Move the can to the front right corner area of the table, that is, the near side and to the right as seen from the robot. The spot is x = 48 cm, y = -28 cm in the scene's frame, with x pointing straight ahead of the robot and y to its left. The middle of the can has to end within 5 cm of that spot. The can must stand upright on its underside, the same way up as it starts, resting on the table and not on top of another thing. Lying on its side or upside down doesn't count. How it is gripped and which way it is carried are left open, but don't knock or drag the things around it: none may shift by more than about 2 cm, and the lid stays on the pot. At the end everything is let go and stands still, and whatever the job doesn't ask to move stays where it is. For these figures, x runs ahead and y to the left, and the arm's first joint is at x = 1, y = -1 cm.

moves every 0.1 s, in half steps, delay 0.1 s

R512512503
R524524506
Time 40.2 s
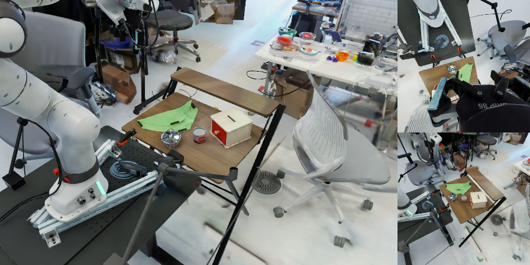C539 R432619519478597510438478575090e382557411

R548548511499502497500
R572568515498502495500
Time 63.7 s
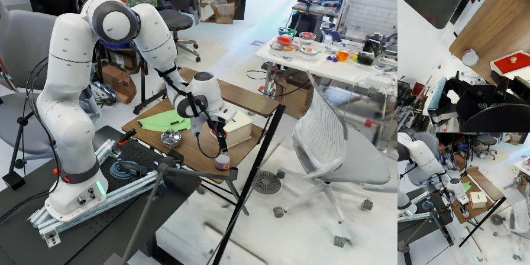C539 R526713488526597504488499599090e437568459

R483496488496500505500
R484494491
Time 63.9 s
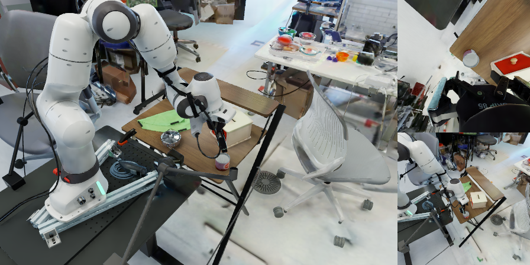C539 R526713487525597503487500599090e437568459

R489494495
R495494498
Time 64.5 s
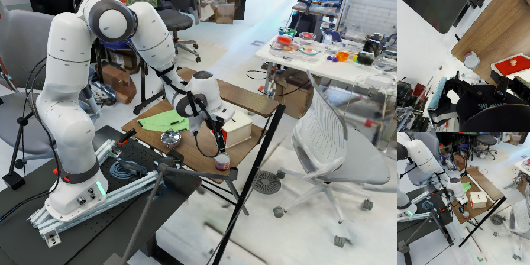C539 R524712486524597502488501599090e436567458

hold
hold
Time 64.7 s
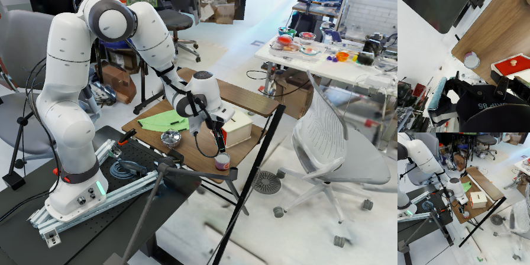C539 R524712486523597502488501599090e436567458

hold
hold
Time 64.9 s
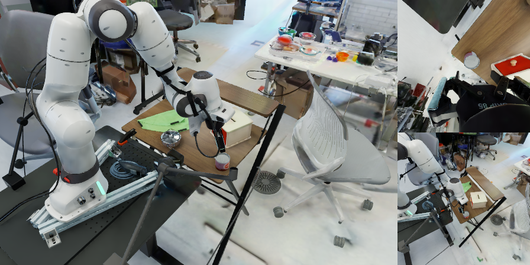C539 R524712486523597502488501599090e436567458

hold
hold
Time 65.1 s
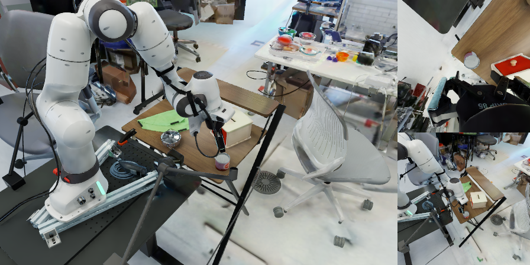C539 R524712486523597502488501599090e436567458

hold
hold
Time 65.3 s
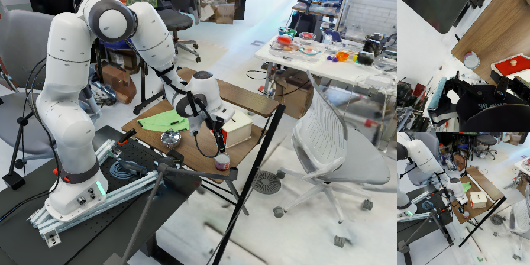C539 R524712486523597502488501599090e436567458

hold
hold
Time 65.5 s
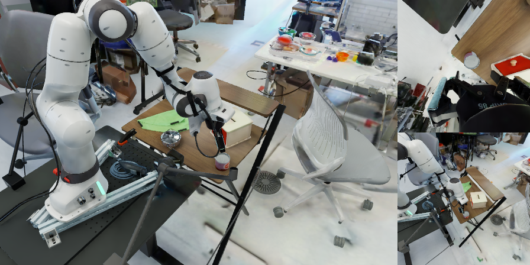C539 R524712486523597502488501599090e436567458

hold
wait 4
R504500502
done
